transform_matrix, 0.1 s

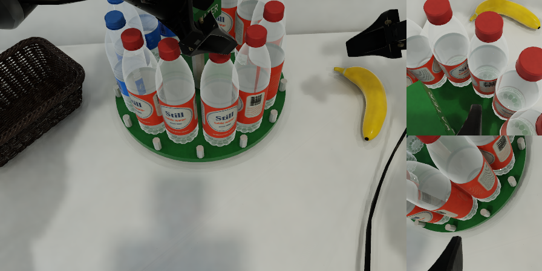R 349 -225 251, 43 52 -73, 43 -83 -34, 100. L 365 3 286, 25 -67 -70, -95 -30 -4, 83. Camera -8 10 587, 54 3 -84, -1 -100 -4
right matrix: 0.791 0.434 0.432 0.349 0.172 -0.834 0.524 -0.225 0.588 -0.340 -0.734 0.251; gripper: 0.100
left matrix: 0.185 -0.952 0.245 0.365 -0.680 -0.304 -0.668 0.003 0.710 -0.043 -0.703 0.286; gripper: 0.083

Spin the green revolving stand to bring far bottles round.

right matrix: 0.791 0.435 0.431 0.349 0.173 -0.834 0.524 -0.224 0.588 -0.340 -0.734 0.251
left matrix: 0.268 -0.899 0.346 0.402 -0.616 -0.436 -0.656 0.017 0.741 -0.037 -0.671 0.285; gripper: 0.084
